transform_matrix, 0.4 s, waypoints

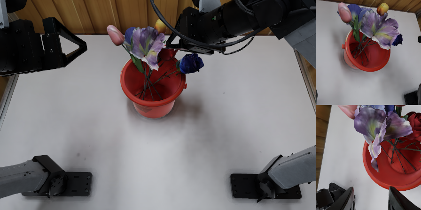R 255 -32 344, 30 59 -75, 23 -81 -54, 34. L 173 182 418, 59 -43 -69, -16 -89 42, 98. Camera -81 6 719, 44 1 -90, 1 -100 0
right matrix: 0.926 0.234 0.297 0.255 0.017 -0.811 0.585 -0.032 0.378 -0.536 -0.755 0.344; gripper: 0.034
left matrix: 0.793 -0.162 0.588 0.173 0.136 -0.893 -0.429 0.182 0.595 0.420 -0.686 0.418; gripper: 0.098

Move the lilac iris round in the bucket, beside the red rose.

right matrix: 0.943 0.114 0.312 0.280 -0.079 -0.835 0.544 0.014 0.322 -0.538 -0.779 0.271
left matrix: 0.792 -0.163 0.588 0.173 0.136 -0.893 -0.430 0.182 0.595 0.420 -0.685 0.418
